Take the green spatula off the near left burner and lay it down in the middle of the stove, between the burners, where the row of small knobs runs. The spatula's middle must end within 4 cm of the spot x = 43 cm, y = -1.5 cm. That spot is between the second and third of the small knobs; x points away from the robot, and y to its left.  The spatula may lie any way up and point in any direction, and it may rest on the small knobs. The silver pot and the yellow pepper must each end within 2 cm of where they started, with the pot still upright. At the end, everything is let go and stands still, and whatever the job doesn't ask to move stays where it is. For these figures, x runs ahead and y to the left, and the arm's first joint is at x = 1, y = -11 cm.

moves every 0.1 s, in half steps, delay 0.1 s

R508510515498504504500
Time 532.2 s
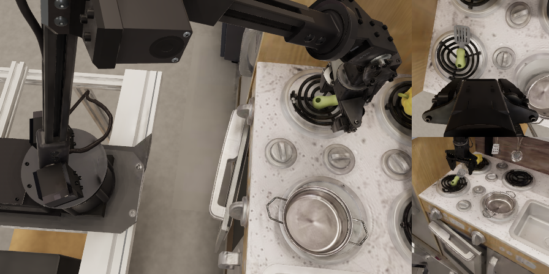C567 R548617311512599510482492598051

R518522530495510509500
R522530541493512510500
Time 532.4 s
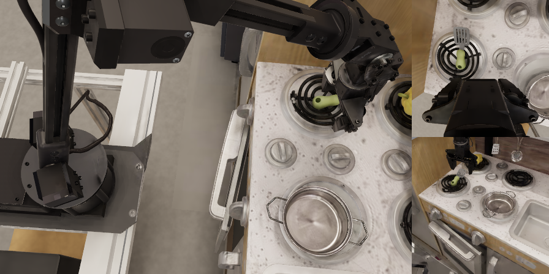C567 R549617311512599509486492599051

R518540543492510511500
R514538541492506511500
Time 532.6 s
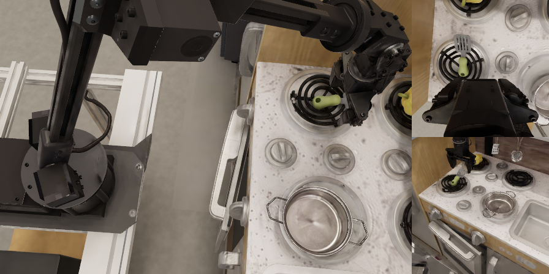C567 R552619315509599507492494599051

R505528525495502509500
R504526518496502507500
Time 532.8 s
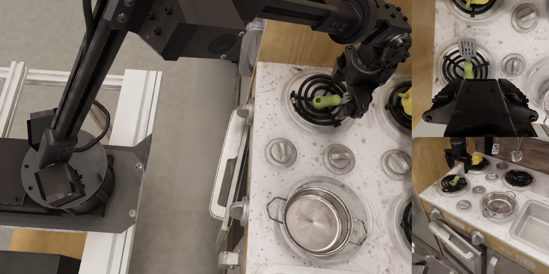C567 R553622318507600505494496600051

R505524516496504507500
R506526514497504505500
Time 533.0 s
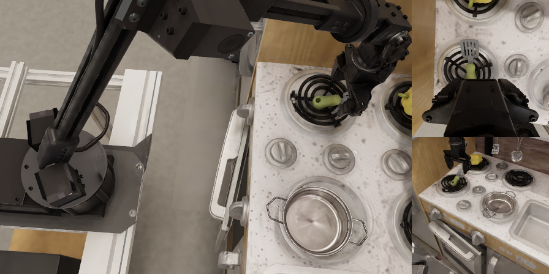C567 R554623319505600504495496600051

R502524513495504504500
R502520513495504504500
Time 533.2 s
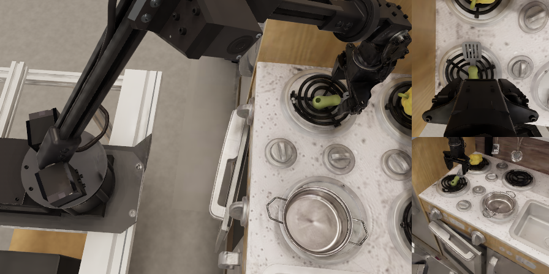C567 R555625321504600503497497600051

R502520513497502505500
R503520511497502505500
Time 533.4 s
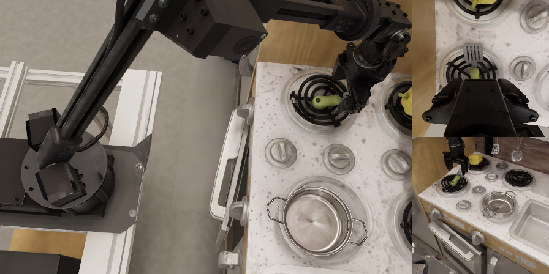C567 R555626322503600502498498600051

R502520510497504505500
R501516507497502505500
